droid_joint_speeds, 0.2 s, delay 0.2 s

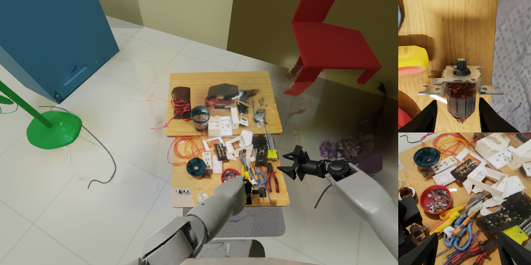R joints 9 -44 17 86 -15 -6 41, 470 -301 255, 44 63 -64, 82 -57 0, 61. L joints 17 -5 -57 -40 -33 28 37, 372 -162 29, -1 -21 -98, -100 0 1, 43. Torso joints -414. Base. Camera 158 59 1059, 50 0 -86, -1 -100 -1

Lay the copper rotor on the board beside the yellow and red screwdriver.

[0.00, 0.00, 0.00, 0.00, 0.00, 0.00, 0.00, 0.31, -0.09, 0.37, -0.06, -0.92, -0.06, 0.41, 0.38, 0.51, 0.000, 0.000, 0.000, 0.00]
